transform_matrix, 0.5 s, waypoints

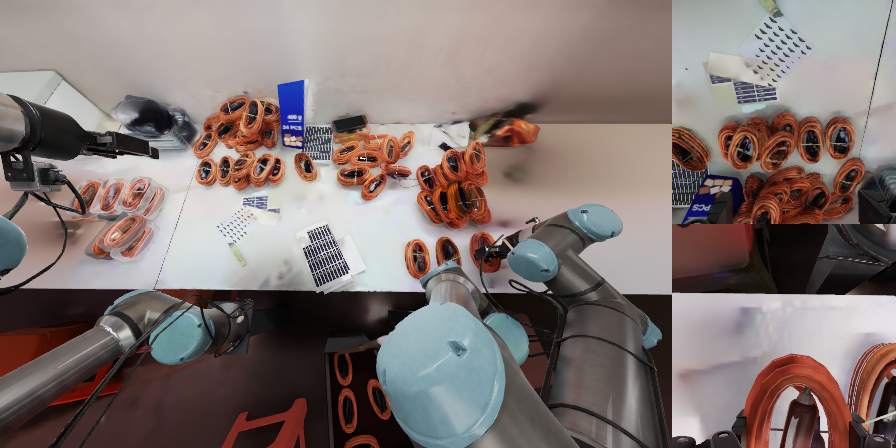R 228 -500 90, 0 -1 -100, 0 100 -1, 66. L 373 444 424, 48 0 -88, 1 100 0, 88. Camera 74 5 758, 38 1 -93, 1 -100 -1
right matrix: -1.000 -0.001 -0.003 0.228 -0.001 1.000 -0.005 -0.500 0.003 -0.005 -1.000 0.090; gripper: 0.066
left matrix: -0.875 0.009 0.483 0.373 0.009 1.000 -0.002 0.444 -0.483 0.002 -0.876 0.424; gripper: 0.088

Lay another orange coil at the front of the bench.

right matrix: -1.000 0.001 -0.005 0.224 0.001 1.000 -0.005 -0.510 0.005 -0.005 -1.000 0.038; gripper: 0.088
